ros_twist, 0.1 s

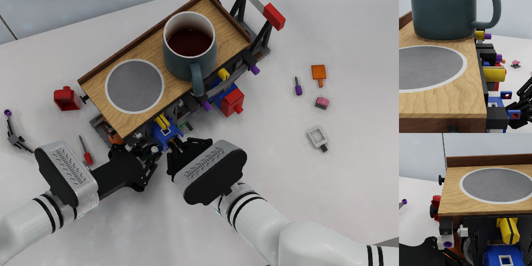R 407 -21 80, 75 30 -59, 37 -93 -1, 5. L 410 20 60, 34 -81 -47, -92 -39 0, 11. Camera 166 10 922, 28 -9 -96, -29 -96 0

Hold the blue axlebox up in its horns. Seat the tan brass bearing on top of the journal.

right_twist: {linear: {x: 0.001, y: -0.002, z: -0.006}, angular: {x: 0.02, y: -0.11, z: 0.02}}
right_gripper: {position: 0.000}
left_twist: {linear: {x: 0.000, y: 0.000, z: 0.000}, angular: {x: 0.00, y: 0.00, z: 0.00}}
left_gripper: {position: 0.000}
